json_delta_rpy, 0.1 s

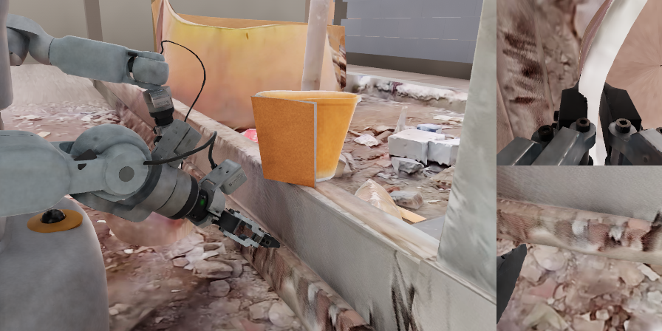R 422 -214 274, 80 13 -59, 16 -99 0, 92. L 440 326 208, 21 -5 -98, -97 14 -21, 9. Camera 128 -768 611, 41 85 -32, 90 -44 1

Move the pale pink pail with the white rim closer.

{"left": {"position": {"x": 4.8, "y": -4.3, "z": -8.6}, "rotation": {"roll": 0.3, "pitch": 0.1, "yaw": -0.9}, "grip": 0.00}}
